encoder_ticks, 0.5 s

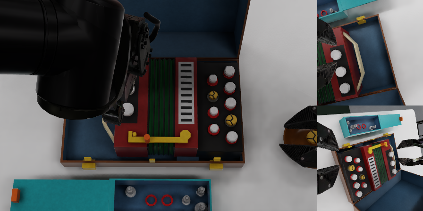R joints -75 -83 97 -120 -51 14 31, 383 -188 153, 22 70 -69, 96 -29 0, 29. L joints -112 17 -128 -100 -125 -47 38, 446 78 117, 0 0 -100, 97 -24 0, 34. Camera 159 0 861, 36 2 -93, 3 -100 -1
1198,1099,3151,681,1464,2210,2397,29,771,2242,597,910,622,1517,2480,34

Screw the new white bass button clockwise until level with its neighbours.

1198,1099,3151,681,1464,2210,2397,30,950,2243,868,1184,1273,1170,1846,36
